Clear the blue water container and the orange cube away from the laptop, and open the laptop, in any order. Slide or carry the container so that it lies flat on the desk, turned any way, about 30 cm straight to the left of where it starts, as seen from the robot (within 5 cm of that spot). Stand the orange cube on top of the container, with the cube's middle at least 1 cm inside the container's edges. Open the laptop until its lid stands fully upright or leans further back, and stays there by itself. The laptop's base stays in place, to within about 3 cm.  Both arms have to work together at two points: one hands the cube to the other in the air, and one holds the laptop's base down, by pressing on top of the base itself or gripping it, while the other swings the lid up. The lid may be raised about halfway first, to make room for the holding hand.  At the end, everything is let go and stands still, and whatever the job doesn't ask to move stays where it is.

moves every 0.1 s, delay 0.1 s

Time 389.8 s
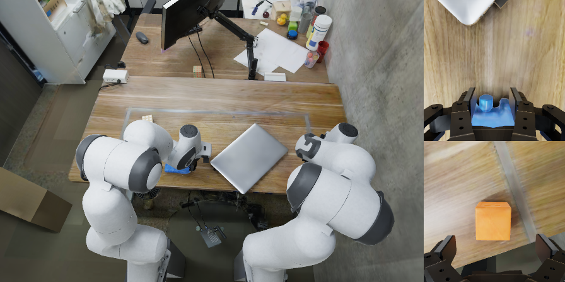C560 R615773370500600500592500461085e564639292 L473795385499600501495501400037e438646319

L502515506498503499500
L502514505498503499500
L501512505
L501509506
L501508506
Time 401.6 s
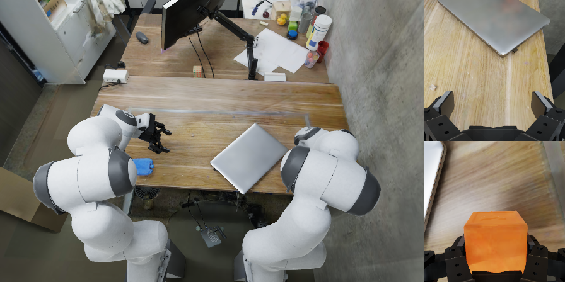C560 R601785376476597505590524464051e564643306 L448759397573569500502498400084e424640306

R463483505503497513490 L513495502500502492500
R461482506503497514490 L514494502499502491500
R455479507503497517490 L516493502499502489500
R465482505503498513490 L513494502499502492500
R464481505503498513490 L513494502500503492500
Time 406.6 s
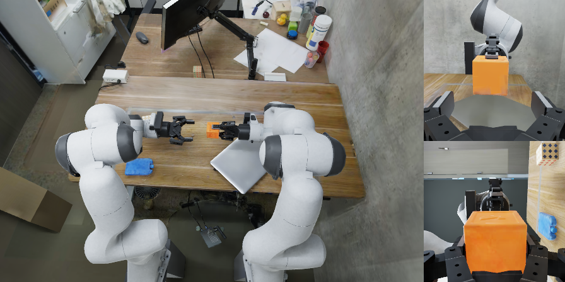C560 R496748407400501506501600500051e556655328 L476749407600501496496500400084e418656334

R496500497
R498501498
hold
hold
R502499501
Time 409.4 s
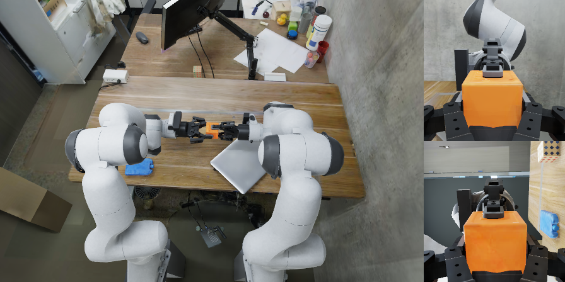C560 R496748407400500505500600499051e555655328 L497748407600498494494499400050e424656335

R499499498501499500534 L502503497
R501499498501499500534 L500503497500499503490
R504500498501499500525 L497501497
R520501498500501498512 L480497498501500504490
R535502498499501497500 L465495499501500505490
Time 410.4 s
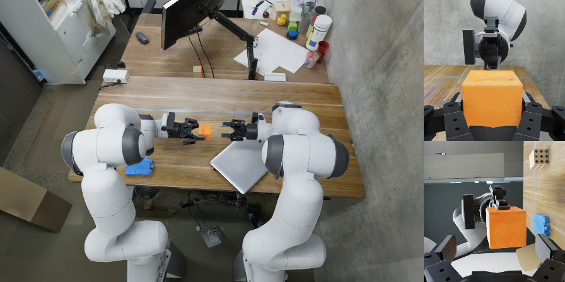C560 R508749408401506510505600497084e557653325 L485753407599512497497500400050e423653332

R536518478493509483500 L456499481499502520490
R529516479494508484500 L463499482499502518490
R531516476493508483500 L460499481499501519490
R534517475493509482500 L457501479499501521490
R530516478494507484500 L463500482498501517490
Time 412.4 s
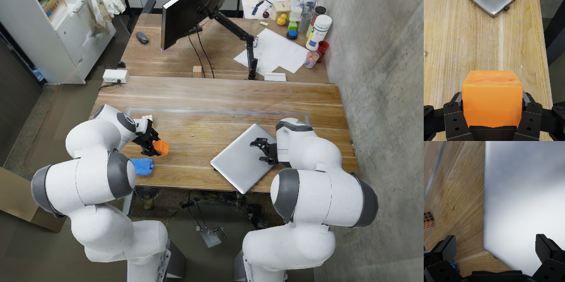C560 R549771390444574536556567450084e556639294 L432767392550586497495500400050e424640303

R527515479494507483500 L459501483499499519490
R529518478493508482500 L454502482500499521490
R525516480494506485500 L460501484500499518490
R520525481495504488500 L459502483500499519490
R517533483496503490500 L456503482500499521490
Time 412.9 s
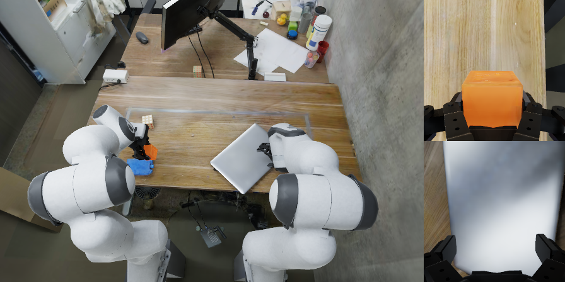C560 R557776385460585535560553440084e555639293 L419770388530595498495499400050e424639299

R515534486497502492500 L462502485500499518490
R511536490497500493500 L467507487500498516490
R509534493498499495500 L472511490500499514490
R507530496498498495500 L475513492500499513490
R507525499499498496500 L478514495500499511490
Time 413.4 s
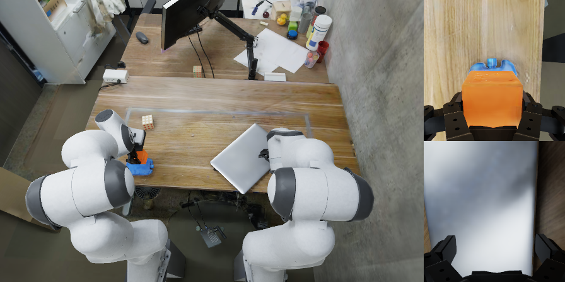C560 R559784381465587534559549436084e555640297 L408775385512599499495500400050e424638297

R506521501499498496500 L480512497499499509490
R506516502500498496500 L482512499499499508490
R506513502500498496500 L484512501499499507490
R505511502500498496500 L485512502499499506490
R505510501500498496500 L486512502499499505490
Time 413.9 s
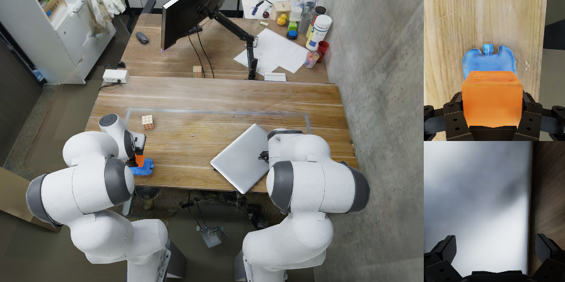C560 R560787381465587534560549436084e555641301 L405779384505600500495500400050e424639299

R505510501500498496500 L486512501499499505490
R505510500500498496500 L486512501499499506490
R504509500499499497500 L488509501499499505490
R503507500 L490506502499499504490
R502504501 L490504502499499503490
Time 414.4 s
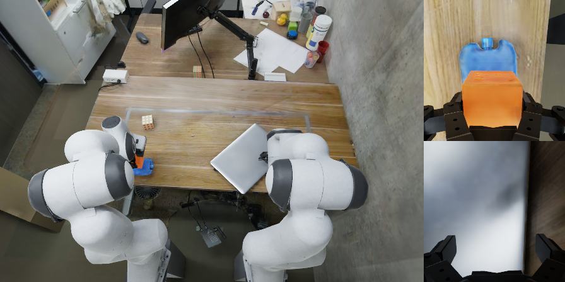C560 R561789381467588533562547437084e555641303 L403782384502600500495500400050e423639302

L490502502500499503490
L490502502500499503490
R500498500 L490502502500499503490
R500498500 L492502501
R500498499 L495502502
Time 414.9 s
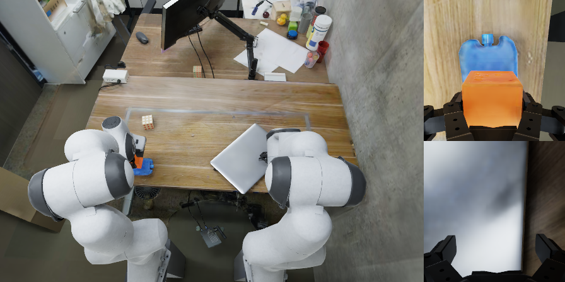C560 R561790381468589533562546437084e555642305 L402782384500600500496500400050e423640302

R500498499 L498501502
R500498499 L499500502
R500498499 L500499503
R500498499 L500499503
R500498499 L499499502
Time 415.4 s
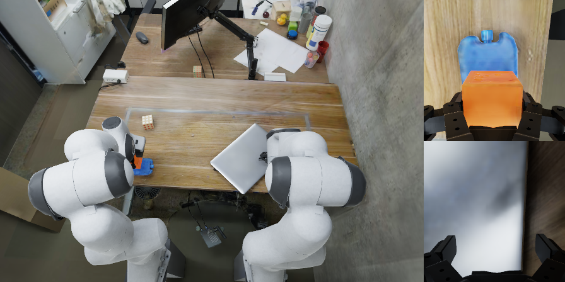C560 R561790381468589533562546437084e555642305 L401782384499600500496500400050e423640303

R500498499
R500498499
R500498499
R500498499
R500498499
R500498499
R500498499
R500498499
hold
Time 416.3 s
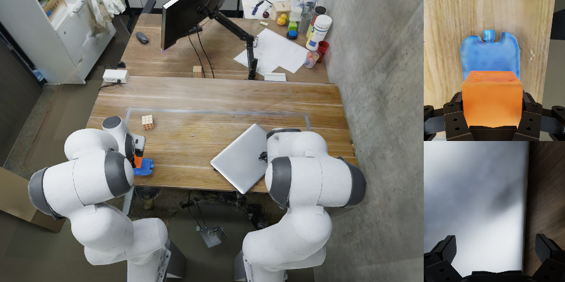C560 R561790382468589533562546437084e555642304 L401782385499600500496500400050e422640303

R500500498
R500500498
R500500498
hold
hold
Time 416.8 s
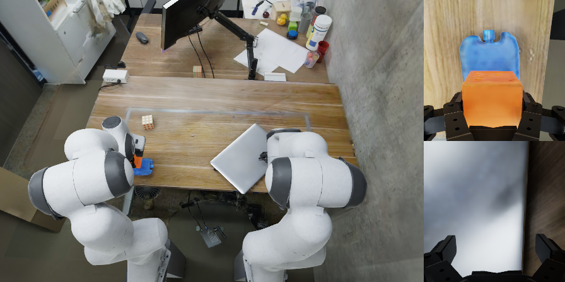C560 R561790381467589533562546437084e555642304 L401782385499600500496500400050e422640304

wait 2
R499506501 L500504500
R499511501 L501508500
R498518502 L501514500
R497524503 L501517500
R496526503 L501518501
R494525507499497500500 L501516502
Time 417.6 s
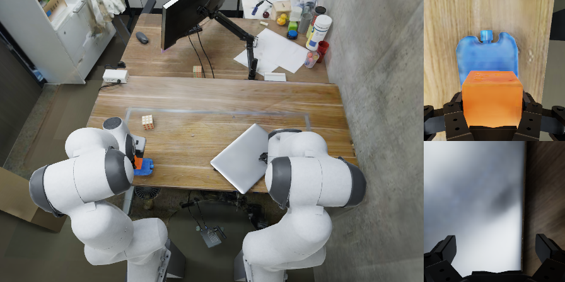C560 R561792380468588535561548436084e555642305 L401786384500600499496498400050e422640306

R493522512 L500514502
R493518514 L500510502
R492515515 L500508503
R491514515 L500507503
R491512514 L500507503
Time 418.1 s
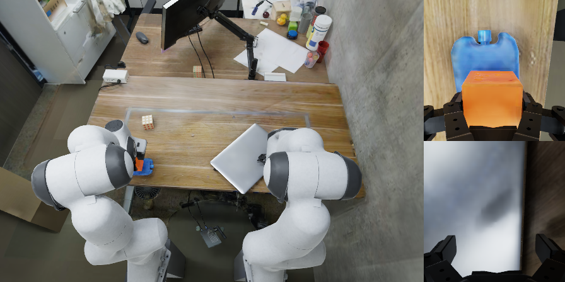C560 R559794381467588534562547437084e555643309 L401789384500600498496498400050e421642309

R491512513 L500507503
R491512513 L500507503
R492513511 L500505503
R493513510 L500504503
R495513509 L500503503
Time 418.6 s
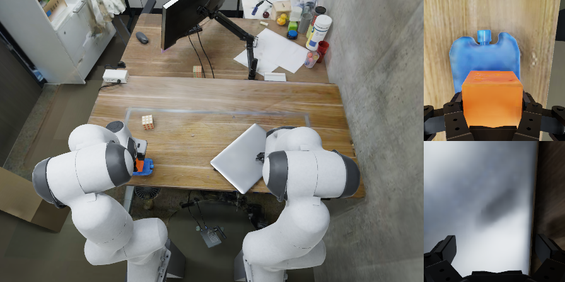C560 R558794383467588535562548438084e554644310 L401791383500600498496498400050e421642311

R496513508 L500502503
R496512508 L500502503
R496512508 L500502502
R496511507
R497510504
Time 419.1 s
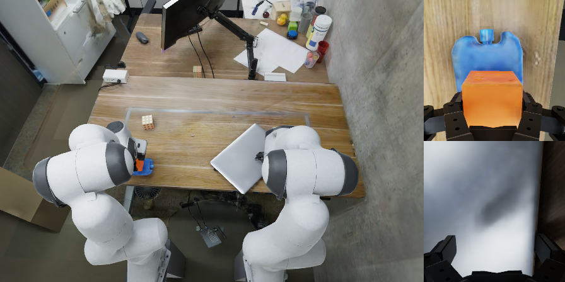C560 R558796384467588534562548437085e554645312 L401791384499600499496499400050e420642311

R497507504
R497505504
R498502504
R498500504
R498498504
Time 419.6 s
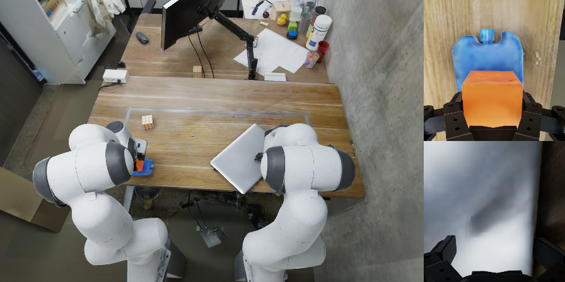C560 R557798384467589533562546437085e554646315 L401791384499600500496500400050e420642311

R498496504
R498496504
R498496504
R498495504
R498493504
R498492504 L501501500500500500534
R498490503 L501501500500500500534
R498488504 L501494500500500500534
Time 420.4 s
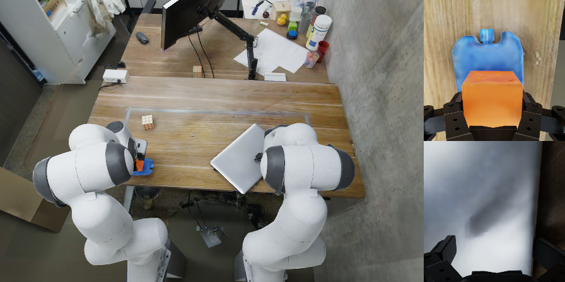C560 R557798384467589532562546437085e554646315 L401791385499600500496500400059e420642311

R498486504 L501486499499500500526
R497484504 L503470500499500500514
R497483505 L504455501
R497482505 L505454500
R497481505 L517456506500503501500
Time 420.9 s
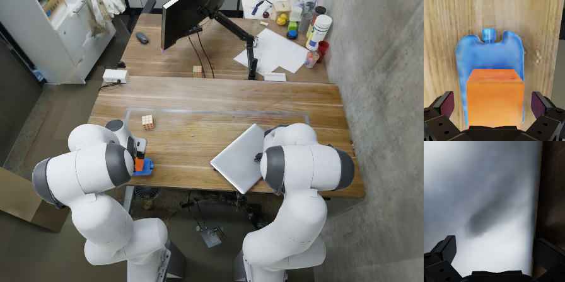C560 R557798384467589532563546437085e554646315 L401787386499600499496499400084e421642309

R496479505 L530463511501506501500
R496479505 L531472510500505501500
R496478506 L537481513499506501500
R496477506 L538488515499507501500
R495476506 L541491519499508501500
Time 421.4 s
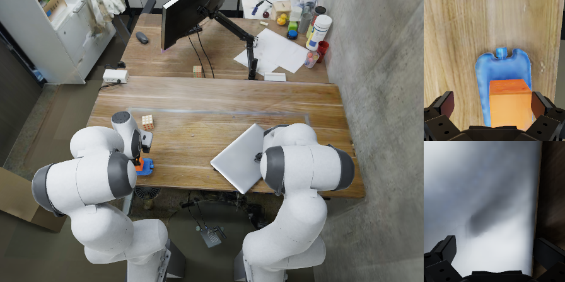C560 R557798384467589532562546437085e554646315 L411780391497600502489501401084e424640304

R495476506 L531493515499506501500
R495475506 L532496517499506501500
R495475506 L534499518498507502500
R494474507 L539501521498508502500
R494476507 L531500517498506501500
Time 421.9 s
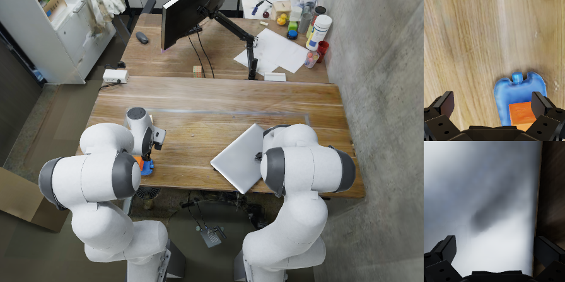C560 R557797384468589532562545436085e554645313 L424780397495600503479502402084e427641307

R494474507 L534502510499506501460
R494472507 L536503504499507502460
R494470507 L539503500499508502460
R493467507 L544503494500509502460
R493465507 L545504489500509502460
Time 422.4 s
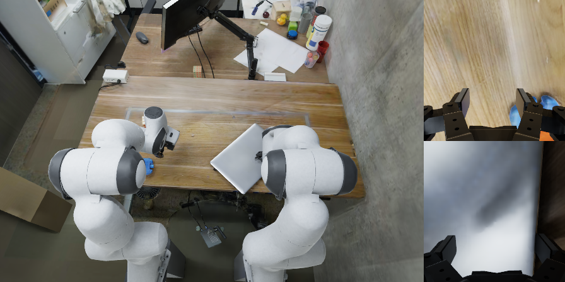C560 R558794385468589531563545436085e554644311 L438783398494600503469501405040e429642311

R492463507 L545505485500509502460
R492465505 L532503485500507502474
R492463504 L531504483500506502489
R491461503 L531504481501507502500
R490458503 L536505479501508502500
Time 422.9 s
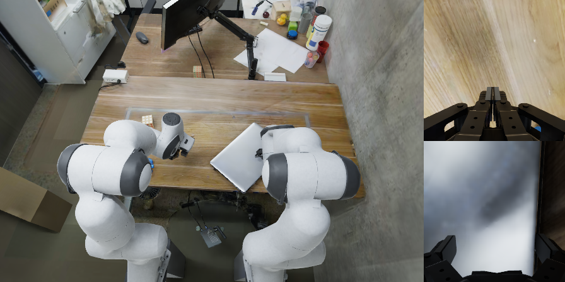C560 R557790386468589531563545437085e554643307 L453786393492600505459501409001e433643312

R491462503 L528502483500506502500
R489459503 L529500479500505502499
R488457504 L529499477500505502499
R487456505 L530499474501505502499
R486454506 L532498469501506502499
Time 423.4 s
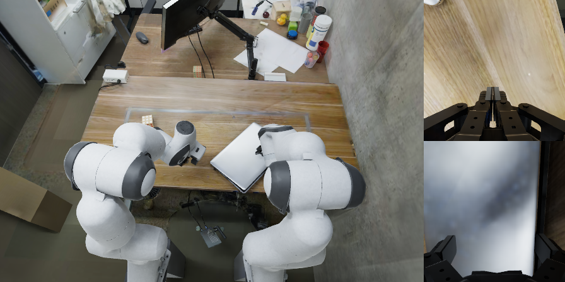C560 R557783387468590531563544437085e554641301 L465789386491599506452501412001e436643312

R484453506 L532496466501506502499
R483455505 L529494467501505503499
R482455506 L528492466501505503499
R480456506 L527490466502505503499
R480459505 L524489468502505503499
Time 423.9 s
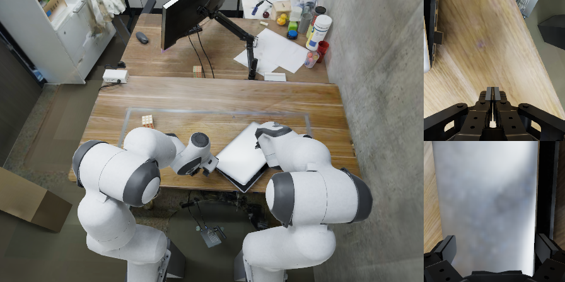C560 R555774391469589533563545437085e554639293 L480791374491599506445500416001e440643310

R478460506 L524488468503505504499
R478461506 L524488467503505504499
R478463506 L522487469503505504499
R478464506 L522487468503505504499
R478466506 L522488468503505504499
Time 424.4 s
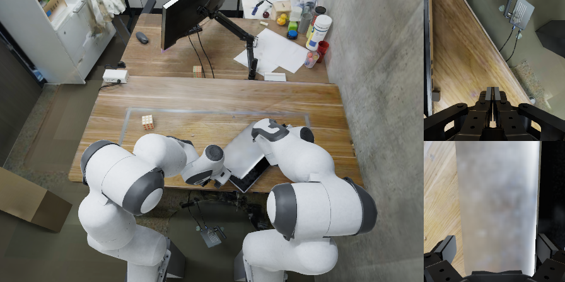C560 R551764395468588534563547438085e553638287 L493792361491599507439500421001e443642308

R480469505 L519488470503505505499
R484474502 L520488470503505505499
R489478499 L521489470503505506499
R493482497 L520489473503505505499
R500480490 L525489479504505504499
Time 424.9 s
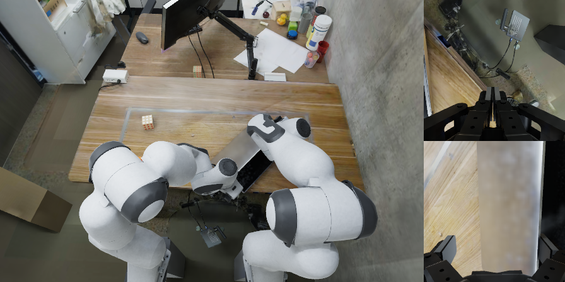C560 R545758399466588535563548439085e553637284 L504792348491599509433500426001e446642305

R506476485 L531490485506504503499
R508477484 L524491493505503503499
R514484480 L527493507507501500499
R519492476 L530496520508500497499
R520498474498502498500 L527499524507499497499
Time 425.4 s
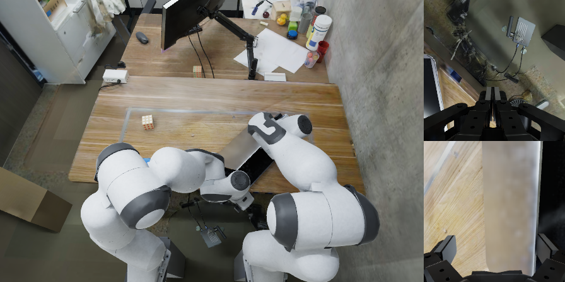C560 R545754399465587534562549439085e553637282 L516790344494598517430508430001e449643305

R521510471498501498500 L530501529507499495499
R522518470498501498500 L531502531508499494499
R522521471 L530502530508499494499
R514522481 L527502528507499496499
R506521490 L523502526505499497499
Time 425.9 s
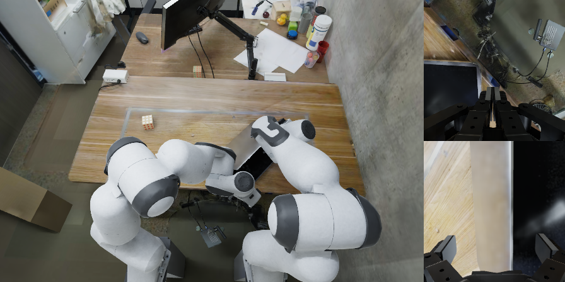C560 R549759394465588533562548438085e553637282 L527791352503597525431521431001e453646311

R500521497 L520501524505499498499
R498520500 L516500522505498499499
R498518502 L511498518504498500499
R500513503 L508497515503499500499
R502510503 L505496514503499501499
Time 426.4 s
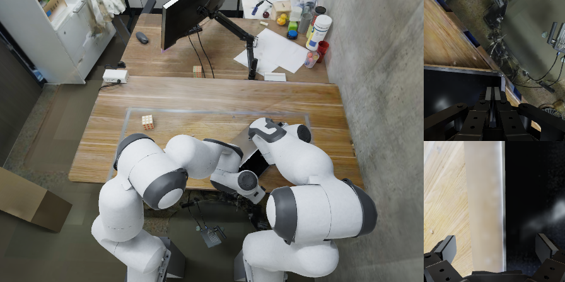C560 R546765395465588533562548438085e553638287 L532794356506596527432524431001e457650316

R502509503 L504495513503499501499
R502508502 L504495513503499501499
R502508502 L504494513503499501499
R503507500 L503494512503499501499
R505505499 L502494512503499501499
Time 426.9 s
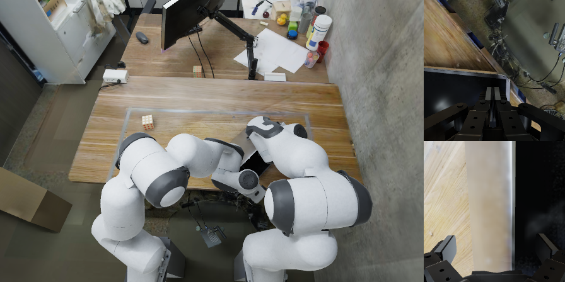C560 R544767397465588533562548438085e552638291 L533794357507596527432524431001e457651317

R506503498 L502494511503499501499
R507501497 L501493511503499501499
R507501496 L502493510503499501499
R507501496 L501493509503499501499
R506501495 L500495506503499502499
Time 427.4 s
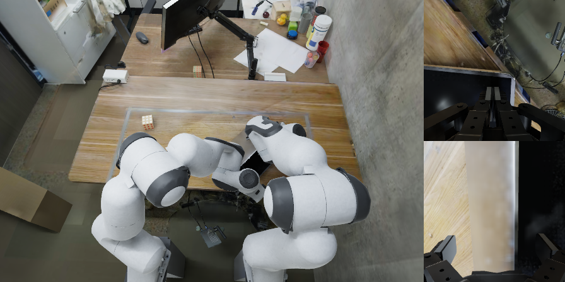C560 R545768398466588533562547438085e552638292 L534793358507596528432525431001e458651317

R504501495 L498496503
R503501494 L498498501
R502501495 L498498500
R502499496 L498498500
R501498498 L498498500
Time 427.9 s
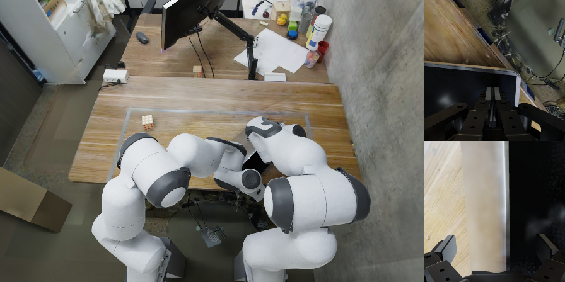C560 R546769397467589533562546437085e552638292 L534793359505595530432525431001e458651317

R501497499 L498498500
R501497499 L498498500
R501497499 L498498500
R500497499 L499498500
R500497499 L499498500
R499497499 L499498500
R499498499 L499498499
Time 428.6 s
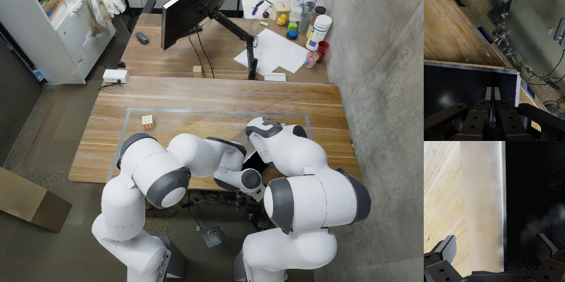C560 R546768397467588533562547437085e552638292 L534793360505595530432525431001e458651317

L498499499
L498500499
L498500498
L498501498
L498500498
hold
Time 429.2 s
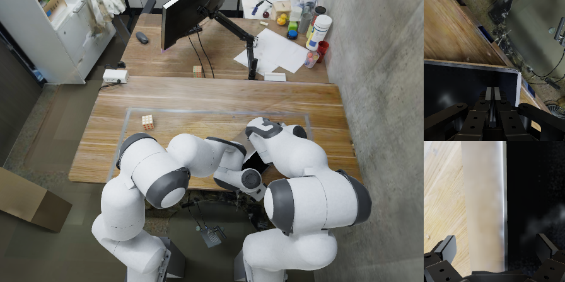C560 R546768396467588534562547437085e552638291 L534793359505595530432525431001e458650316

hold
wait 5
L501502500
L501504500
L501505500
L501506500
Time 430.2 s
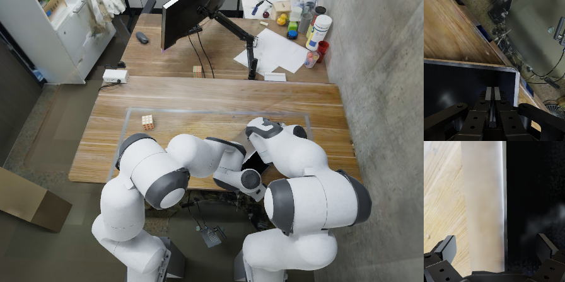C560 R546768396467588533562547437085e552638291 L534792359505595531432526431001e458650316

L501508500
L501509500
L502510500
L503511500
L504512500
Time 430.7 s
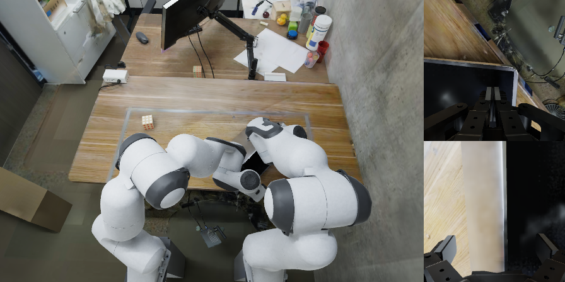C560 R546768396467588533562547437085e552638291 L533793359505595531432526431001e458650316

L504513500
L504514500
L505515500
L505516500
L506516500
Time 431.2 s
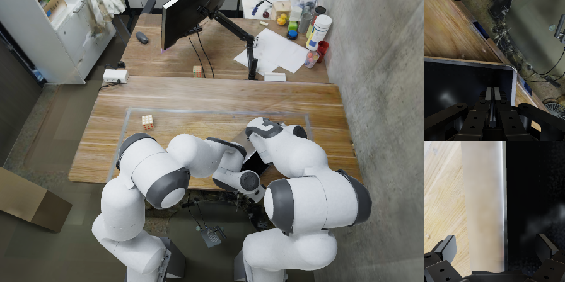C560 R546768396467588533562547437085e552638291 L532794359504595532432526431001e458651316

L507516500
L508516500
L508516501
L509516501
L509515502
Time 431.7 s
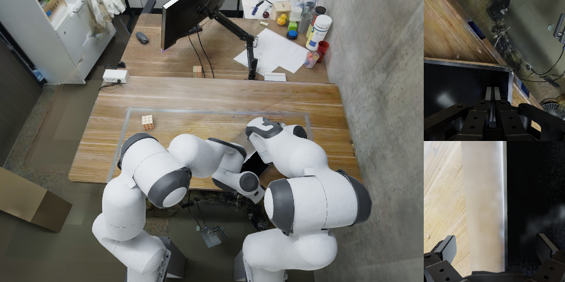C560 R546768396467588533562547437085e552638291 L531795359504595532432526431001e459651317

L510513502
L510513502
L510513502
L510513502
L500500500500500500499
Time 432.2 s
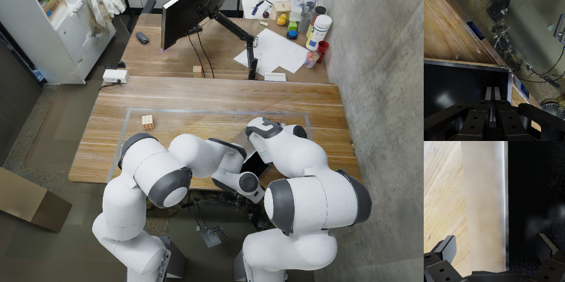C560 R546768396467588533562547437084e552638291 L532796359504595532432526431001e459651317

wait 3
R499499501 L500501500
R498498502 L500503500
R496494504 L500504500
R494490505 L500505500
R490485508499500499500 L500505500
R486480511 L500505500
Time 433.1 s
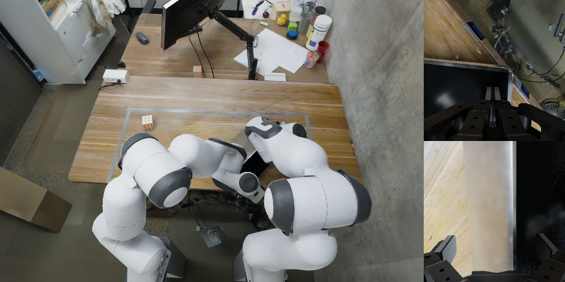C560 R545766398468589532563546437084e552638291 L532796359504595532432526431001e459651317

R482475514499500499500 L500505500
R479472515499500498500 L500505500
R476470518498500497500 L500505500
R473468521498500497500 L500505500
R468467526498500497500 L500505500
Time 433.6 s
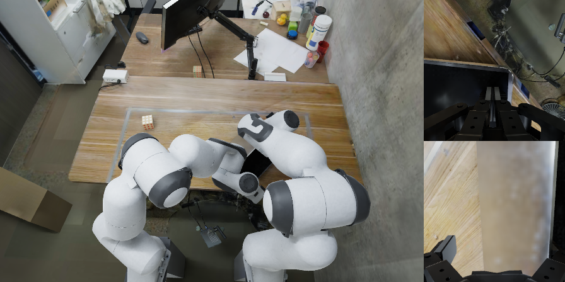C560 R539759404472592528565540435084e551638291 L532796359504595532432527431001e459651317

R464467529497500497500 L500505500
R462472533497500496500 L500505500
R461477536497500496500 L500505500
R459485539497500497500 L500505500
R458490541496500497500 L500505500
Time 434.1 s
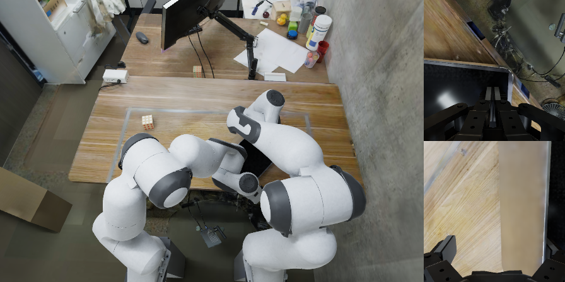C560 R528749413478595523567532433084e550639294 L532796359504594533432527432001e459651317

R456496543496499497500 L500505500
R454499544496499497500 L500505500
R455503543497499497500 L500505500
R456506540497499498500 L500505500
R459508536498499498500 L500505500
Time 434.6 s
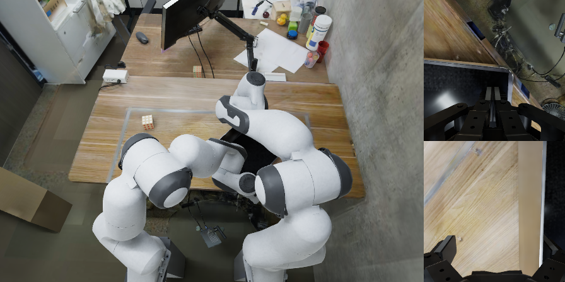C560 R517747426484597517568523430085e548643306 L532796359504594533432527432001e459651317

R462509532498499498500 L500505500
R463510530498499498500 L500505500
R464511528498498499500 L500505500
R468509524 L500505500
R472507519499498500500 L500505500
